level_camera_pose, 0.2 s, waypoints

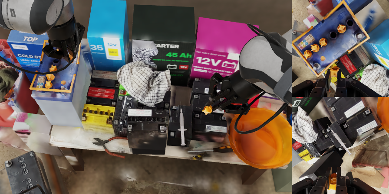R 174 783 417, -49 87 -1, 69 39 -61, 14. L -225 755 567, -2 100 1, 67 1 74, 15. Camera 1049, -1 87 49, 100 1 0
R543696354451587499569539439014 L444689392498600501567501574015

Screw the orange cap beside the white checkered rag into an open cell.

R535689355444583499551534421000 L437689398500600500547500588000
